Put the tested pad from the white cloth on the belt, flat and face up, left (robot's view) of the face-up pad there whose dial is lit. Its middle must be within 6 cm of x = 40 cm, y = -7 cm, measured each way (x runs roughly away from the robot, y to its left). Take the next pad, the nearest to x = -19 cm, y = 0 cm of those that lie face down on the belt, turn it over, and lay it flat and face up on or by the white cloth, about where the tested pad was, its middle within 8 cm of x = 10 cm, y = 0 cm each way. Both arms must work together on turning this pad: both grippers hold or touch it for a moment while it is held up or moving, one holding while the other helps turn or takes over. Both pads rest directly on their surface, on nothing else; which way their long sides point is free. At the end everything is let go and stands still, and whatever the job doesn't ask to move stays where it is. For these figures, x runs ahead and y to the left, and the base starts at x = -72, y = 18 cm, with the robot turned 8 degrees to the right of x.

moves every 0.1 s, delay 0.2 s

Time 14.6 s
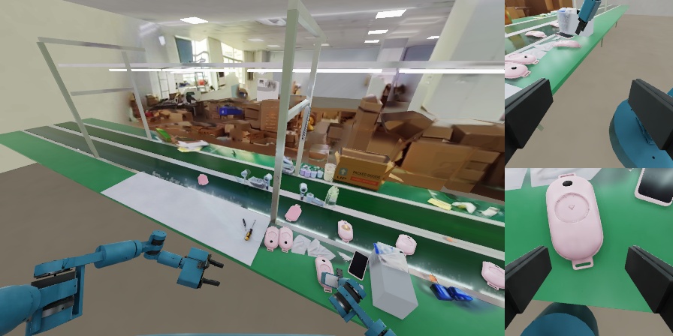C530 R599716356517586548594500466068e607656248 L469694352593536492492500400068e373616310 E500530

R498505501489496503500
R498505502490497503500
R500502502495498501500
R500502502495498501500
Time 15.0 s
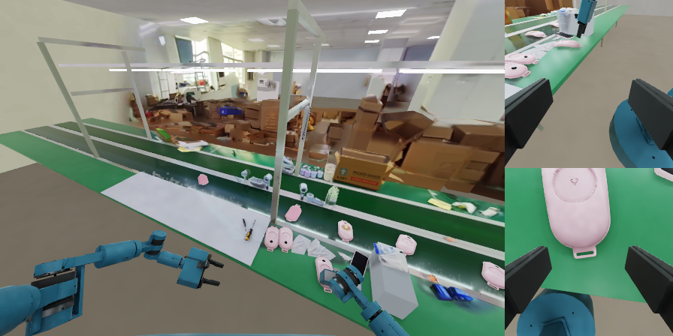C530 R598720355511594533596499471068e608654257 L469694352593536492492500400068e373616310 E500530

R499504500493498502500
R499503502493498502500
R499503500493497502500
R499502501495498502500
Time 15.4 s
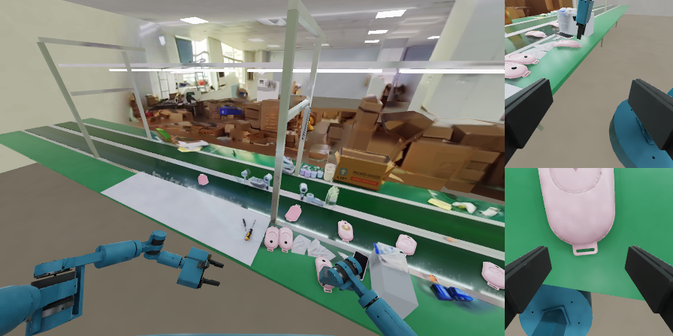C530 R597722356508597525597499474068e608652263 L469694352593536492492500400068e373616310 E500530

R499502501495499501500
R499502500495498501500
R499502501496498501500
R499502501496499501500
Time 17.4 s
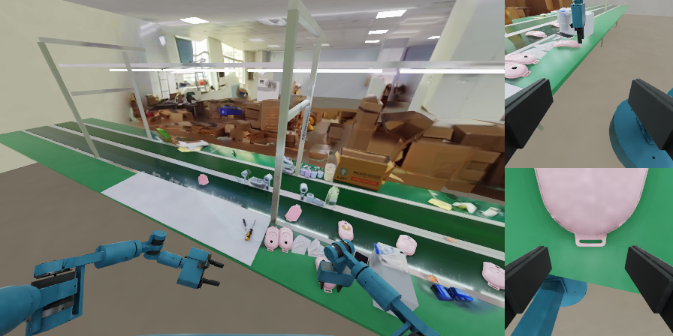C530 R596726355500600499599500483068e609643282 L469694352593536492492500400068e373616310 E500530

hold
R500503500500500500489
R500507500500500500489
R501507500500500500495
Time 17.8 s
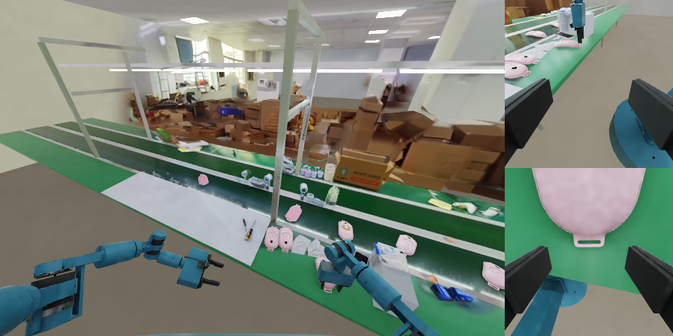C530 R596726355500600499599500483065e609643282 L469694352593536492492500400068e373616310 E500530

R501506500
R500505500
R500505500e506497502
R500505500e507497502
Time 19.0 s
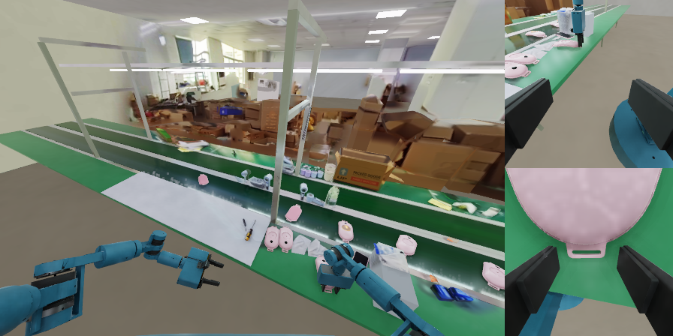C530 R597733355500600499599500483053e610642283 L469694352593536492492500400068e373616310 E500530

R502502500
R501502500
R500502500
hold
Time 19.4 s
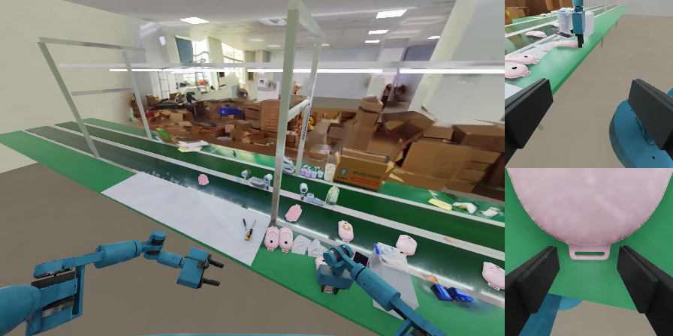C530 R596734355500600499599500484053e611642284 L469694352593536492492500400068e373616310 E500530

R500501500
R500502500
R500502500
R500502500
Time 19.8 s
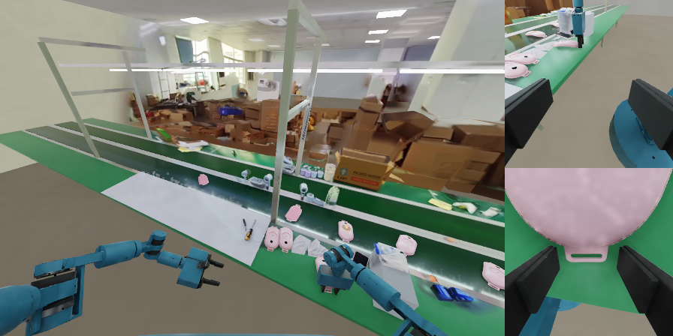C530 R597735355500600499599500483053e611642284 L469694352593536492492500400068e373616310 E500530

Re506498500
Re506498500
hold
hold
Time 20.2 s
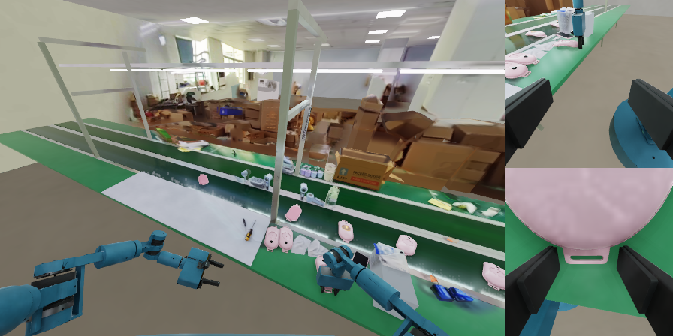C530 R597735355500600499599500484053e612641284 L469694352593536492492500400068e373616310 E500530

hold
R500500500501501501500
R500501500
R501502499
R500502500
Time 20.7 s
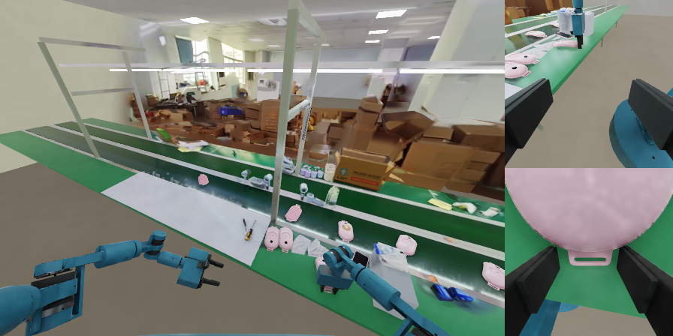C530 R596735356499600501599501484053e612641284 L469694352593536492492500400068e373616310 E500530

R500502500
R500500500
hold
hold
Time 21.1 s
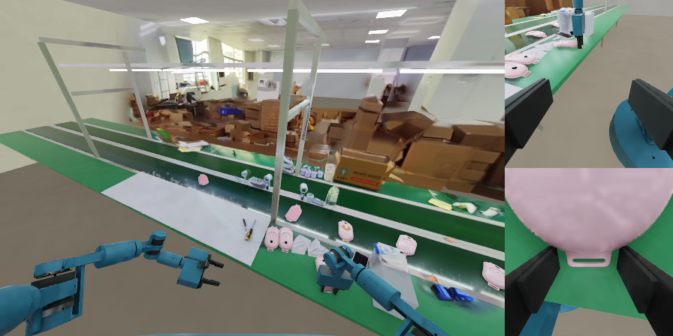C530 R597735356499600500599501483053e612641284 L469694352593536492492500400068e373616310 E500530

hold
R500500500500500500460
R500500500500500500460
R500500500500500500460
R500499500500500500463
R500500500500500500463
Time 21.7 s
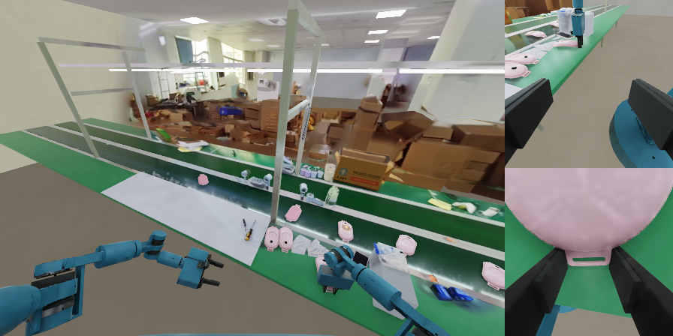C530 R598736356500600500598500483038e613641284 L469694352593536492492500400068e373616310 E500530

R500500500500500500463
R500496500
R500494499
R500487500
R500480500
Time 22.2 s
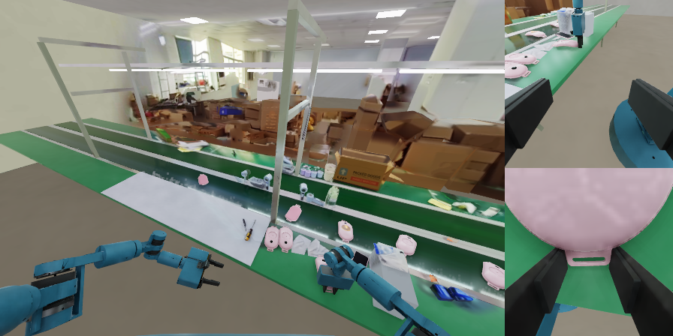C530 R597735356500600500599500483038e613641284 L469694352593536492492500400068e373616310 E500530

R500475501
R501473501
R501478500
R500484501
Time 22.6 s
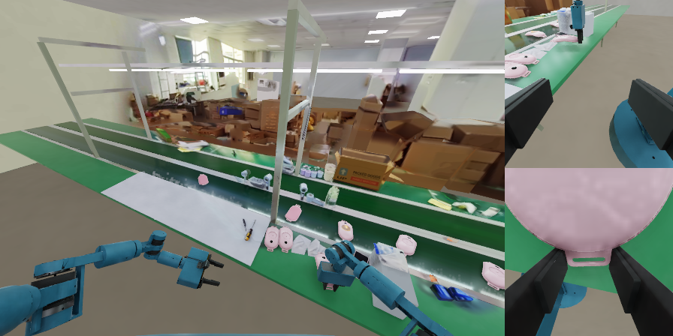C530 R596726355499600500599501484038e615641284 L469694352593536492492500400068e373616310 E500530

R500492501
R500497501
hold
hold
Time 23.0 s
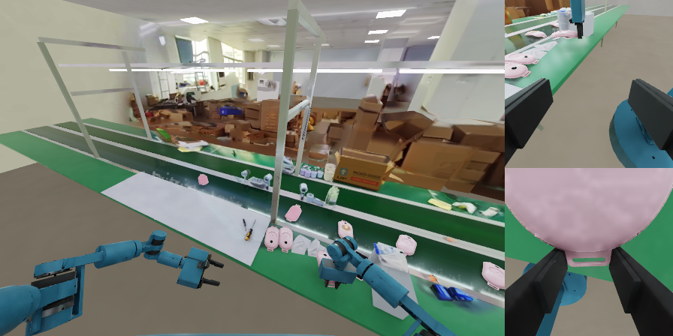C530 R596721355500600500599500484038e617641284 L469694352593536492492500400068e373616310 E500530

B505497502
B508494504
B512491506
B514489507
B515488507
B515487508
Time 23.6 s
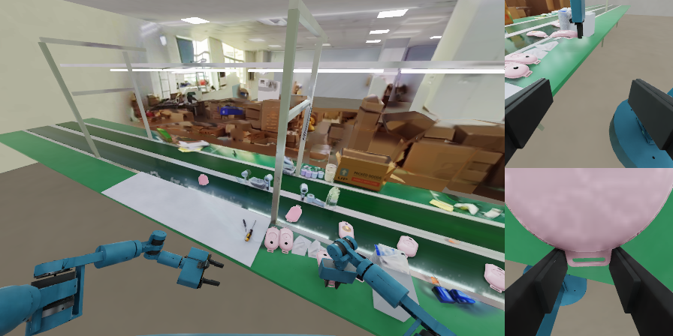C530 R596721355500600500599500484038e617641283 L469694352593536492492500400068e373616310 E500530

B514487508
B514487508
B514487508
B514487508
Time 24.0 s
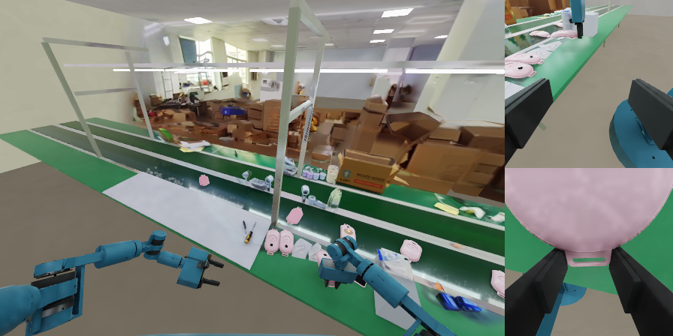C530 R596721355500600500599500484038e617641283 L469694352593536492492500400068e373616310 E500530

B514487508
B514487507
B515487508
B515487508
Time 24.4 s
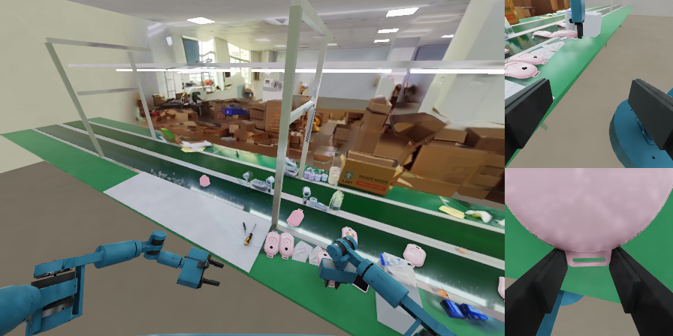C530 R596721355500600500599500484038e617641283 L469694352593536492492500400068e373616310 E500530

B515487508
B514487508
B514487508
B514487508
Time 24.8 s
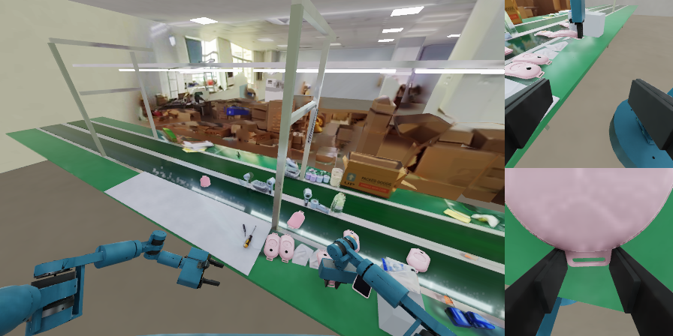C530 R596721355500600500599500484038e617641283 L469694352593536492492500400068e373616310 E500530

B514487508
B514487508
B514487507
B514487507
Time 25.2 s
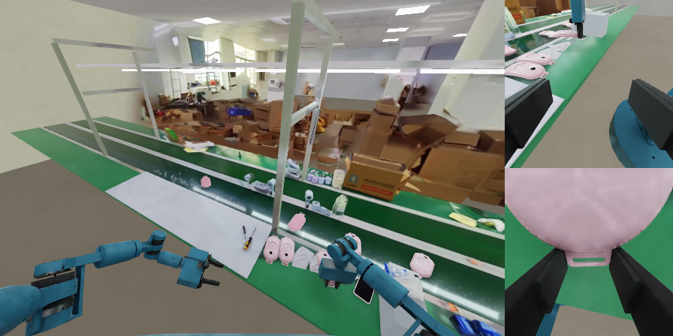C530 R596721355500600500599500484038e617641283 L469694352593536492492500400068e373616310 E500530

B515487508
B515487508
B515487508
B514487508
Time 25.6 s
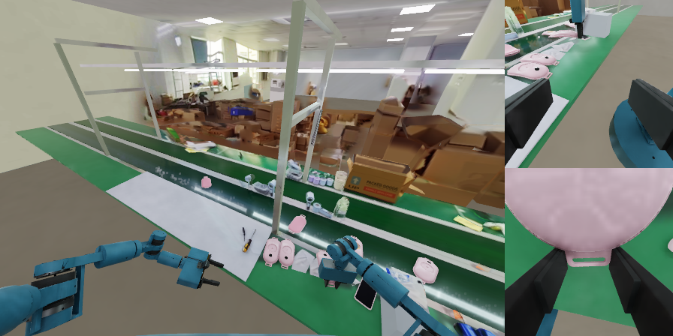C530 R596721355500600500599500484038e617641283 L469694352593536492492500400068e373616310 E500530

B514487508
B514487508
B514487508
B514487508
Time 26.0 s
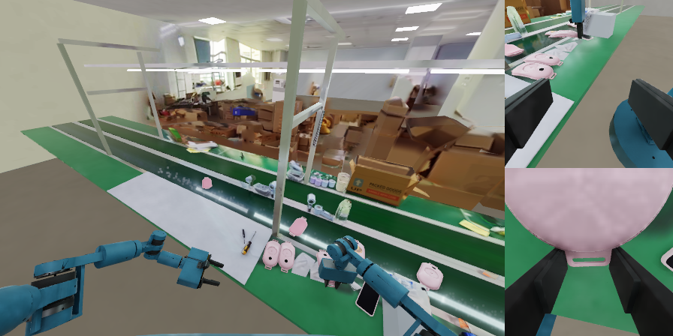C530 R596721355500600500599500484038e617641283 L469694352593536492492500400068e373616310 E500530

B514487508
B514487508
B514487508
B515487508
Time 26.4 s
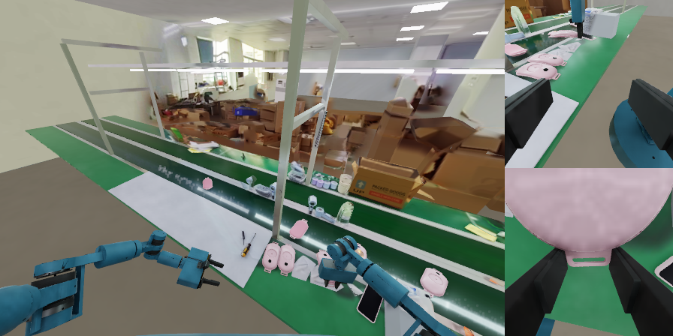C530 R596721355500600500599500484038e617641283 L469694352593536492492500400068e373616310 E500530

B515487508
B515487508
B514487508
B514487507
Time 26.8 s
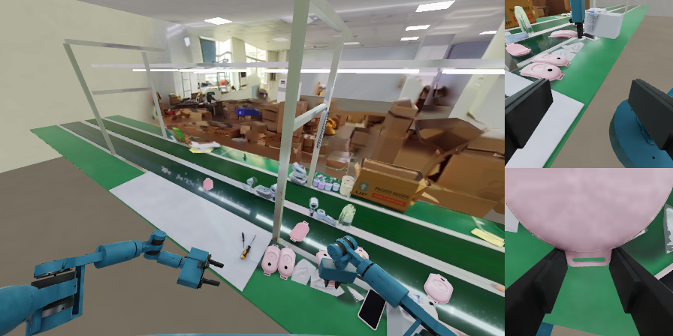C530 R596721355500600500599500484038e617641283 L469694352593536492492500400068e373616310 E500530

B514487508
B514487508
B514487508
B514487508
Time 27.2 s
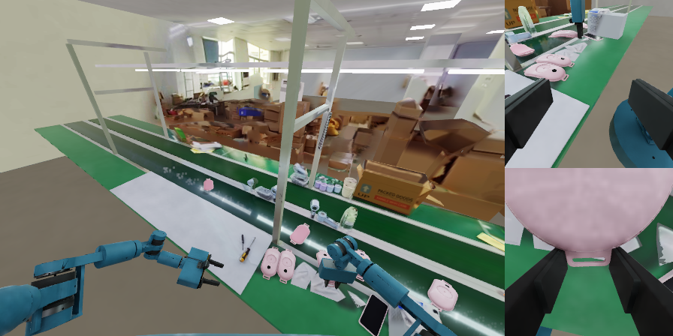C530 R596721355500600500599500484038e617641283 L469694352593536492492500400068e373616310 E500530

B514487508
B514487508
B514487508
B514487508
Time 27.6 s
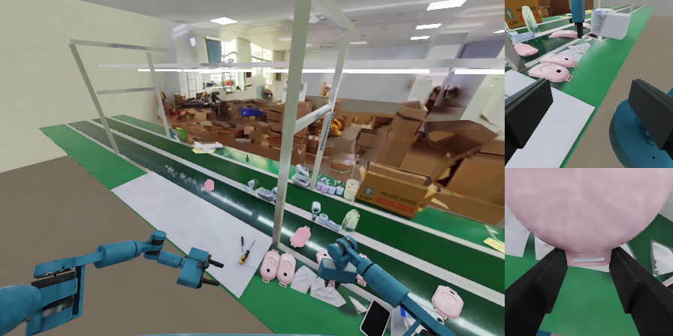C530 R596721355500600500599500484038e617641283 L469694352593536492492500400068e373616310 E500530

B514488508
B514488508
B514487507
B514487508
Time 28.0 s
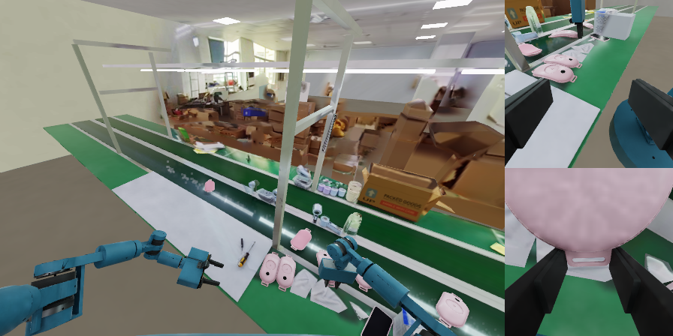C530 R596721355500600500599500484038e617641283 L469694352593536492492500400068e373616310 E500530

B515487508
B515487508
B515487508
B514487507
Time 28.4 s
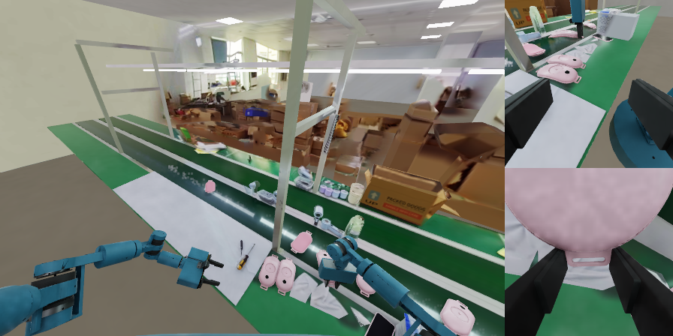C530 R596721355500600500599500484038e617641283 L469694352593536492492500400068e373616310 E500530

B514487507
B514487508
B514487508
B514487508
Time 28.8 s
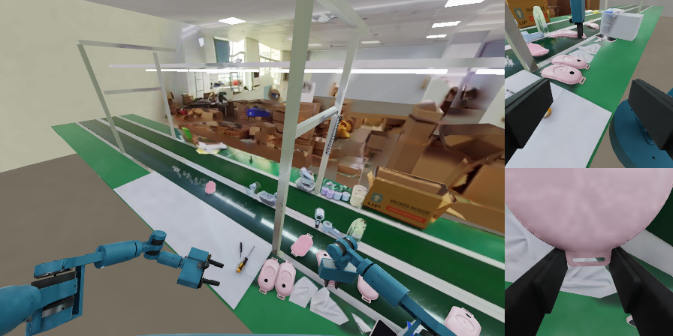C530 R596721355500600500599500484038e617641283 L469694352593536492492500400068e373616310 E500530

B514487508
B514487508
B514487508
B514487508
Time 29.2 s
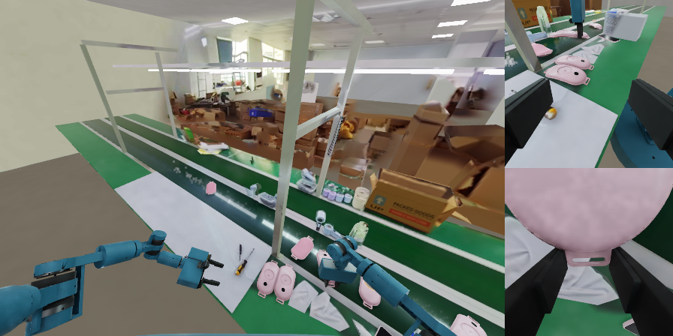C530 R596721355500600500599500484038e617641283 L469694352593536492492500400068e373616310 E500530

B514487508
B514487508
B514487508
B514487508
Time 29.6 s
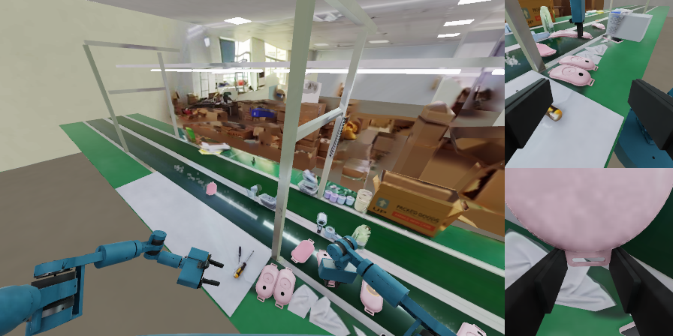C530 R596721355500600500599500484038e617641283 L469694352593536492492500400068e373616310 E500530

B514487507
B514487507
B514487508
B514487508
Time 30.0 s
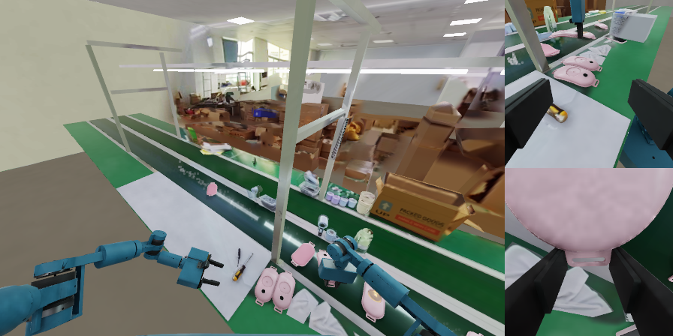C530 R596721355500600500599500484038e617641283 L469694352593536492492500400068e373616310 E500530

B514487508
B514487508
B514487508
B514487508
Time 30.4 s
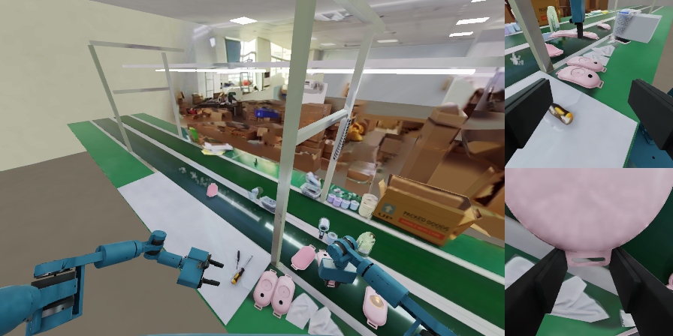C530 R596721355500600500599500484038e617641283 L469694352593536492492500400068e373616310 E500530

B514487508
B514487508
B514487508
B514487508
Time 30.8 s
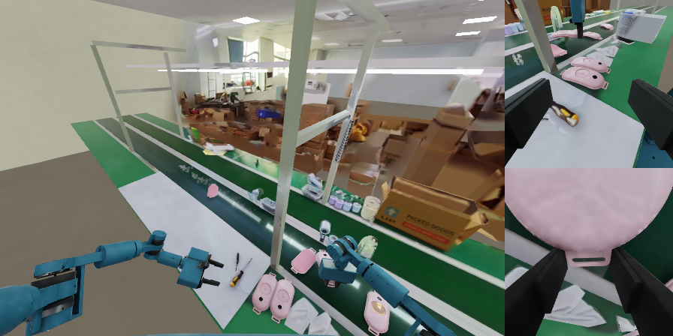C530 R596721355500600500599500484038e617641283 L469694352593536492492500400068e373616310 E500530

B514487508
B514487507
B511490505
B507494503
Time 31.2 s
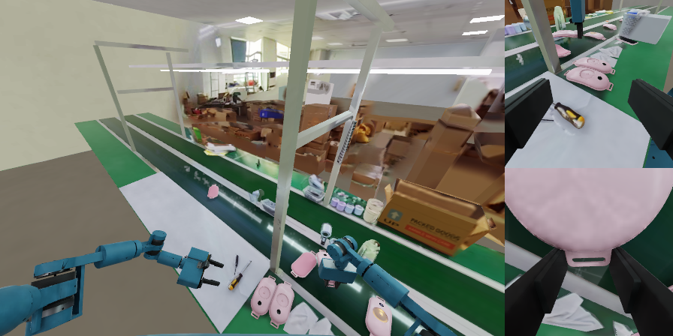C530 R596721355500600500599500484038e617641283 L469694352593536492492500400068e373616310 E500530

hold
hold
hold
hold
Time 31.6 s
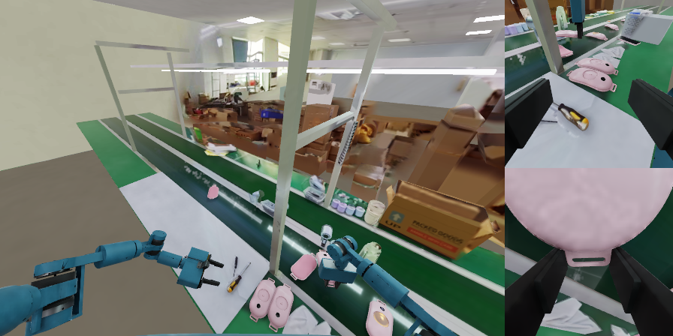C530 R596721355500600500599500484038e617641282 L469694352593536492492500400068e373616310 E500530

R502500495500505500490
R504500490500510500490
R505501486500511500490
R505501486500512500490
R505501487500511500490
R505501487500511500490
